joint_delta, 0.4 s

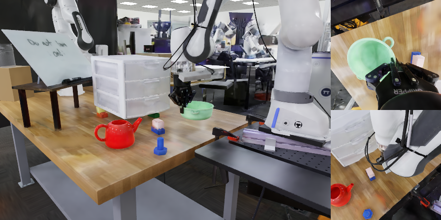R joints 27 10 -5 -153 -4 161 38, 379 146 88, -2 -6 -100, 24 97 -6, 8. Camera -297 891 367, 70 -66 -27, -69 -73 0

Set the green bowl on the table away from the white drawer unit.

R587529528517499503670492
